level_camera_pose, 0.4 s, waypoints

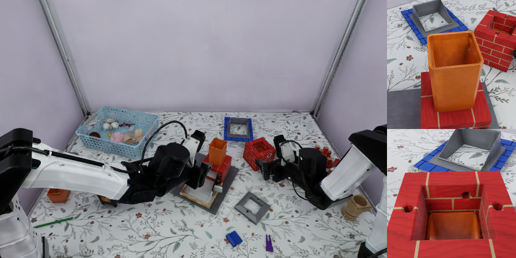R 270 613 563, -39 34 85, 91 -1 42, 92. L 17 515 463, 56 39 73, 80 0 -60, 63. Camera 678, 0 64 77, 100 1 0
R568653391461534585591499542092 L504629366556539573580500440063

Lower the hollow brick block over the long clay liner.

R562658403461534585591500542094 L504629366556539573580500440064
